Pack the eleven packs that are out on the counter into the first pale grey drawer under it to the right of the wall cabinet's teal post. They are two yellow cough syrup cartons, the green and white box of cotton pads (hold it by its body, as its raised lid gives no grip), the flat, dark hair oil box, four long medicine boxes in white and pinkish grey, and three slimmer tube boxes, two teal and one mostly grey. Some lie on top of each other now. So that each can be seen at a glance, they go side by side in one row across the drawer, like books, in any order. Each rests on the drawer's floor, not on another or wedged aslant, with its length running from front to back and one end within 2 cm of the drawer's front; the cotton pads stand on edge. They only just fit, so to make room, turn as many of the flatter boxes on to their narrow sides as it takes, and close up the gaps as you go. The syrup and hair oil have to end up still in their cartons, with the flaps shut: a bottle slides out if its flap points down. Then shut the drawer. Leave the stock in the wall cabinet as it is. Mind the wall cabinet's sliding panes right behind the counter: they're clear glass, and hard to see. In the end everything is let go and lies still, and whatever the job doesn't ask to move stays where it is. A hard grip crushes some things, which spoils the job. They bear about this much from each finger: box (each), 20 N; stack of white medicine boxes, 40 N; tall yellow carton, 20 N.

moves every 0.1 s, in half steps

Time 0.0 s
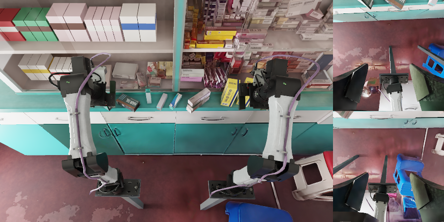C558 R585668360500589546600499501087 L432669367503589546600498497087

R496526508502510509494 L526508510503506500495
R491550515505520516494 L555518521506512498495
R490550516506520518489 L559518523508512497500
R489534524515524519489 L564510526512510496500
R488524533523528520489 L565502530518508496500
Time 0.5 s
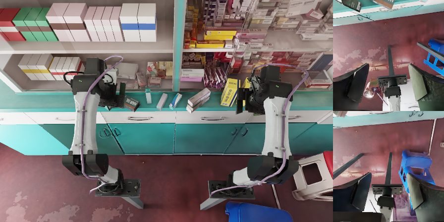C558 R584681361498591541600506492072 L442675370508590544599497488083

R486532531523530523489 L576504532519510495500
R488518527520524519489 L556496522519506495500
R489516531520526519489 L553494525521506494500
R489520534523526520489 L558492528522506495500
R488534530520530522489 L573498531522510495500
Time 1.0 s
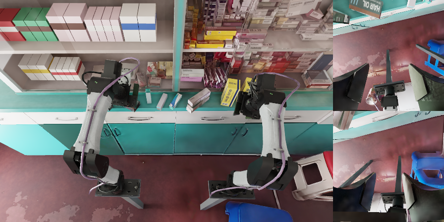C558 R582691364496589545596515478053 L456679375513587547598497478083

R490518526519524518489 L561494526519508495500
R490516533520524519489 L556496529518506494500
R490518536522526521489 L560500534518508494500
R488532533521528524489 L574508539518510494500
R490516529518524519492 L562506533515510493500
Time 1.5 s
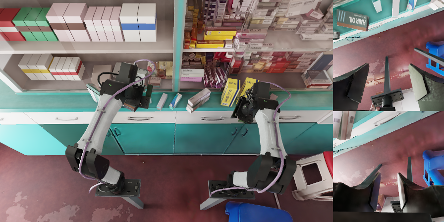C558 R581701366494588548591524467035 L468681378520584551595496469083

R490514533520524519500 L561512538513508494500
R490514539523526520500 L566516542512508493500
R487532536521528524500 L579522545513512494500
R491518530518524519500 L564516536511510494500
R490512536520524519500 L564514539512510493500
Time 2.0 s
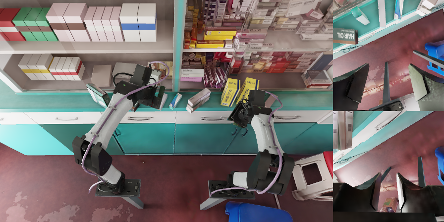C558 R579711369493585552582534454032 L482686383527580553591496459083

R491514540523526520500 L568512541512510493500
R489532537521528524500 L582518545515512493500
R490518533518522519500 L569518535511510494500
R491514540520522519500 L567514536512510493500
R490520546522524521500 L569512539514510492500
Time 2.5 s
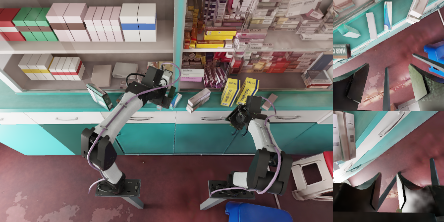C558 R578719372494581558571544445032 L494690387533577554587497452083

R485540540517526525500 L583516544515514493500
R486530534513522520500 L569514535511512494500
R488526540515522522500 L571510538513512494500
R488526543519524521500 L575500543517512492500
R485542542517526525500 L588496550520516489500
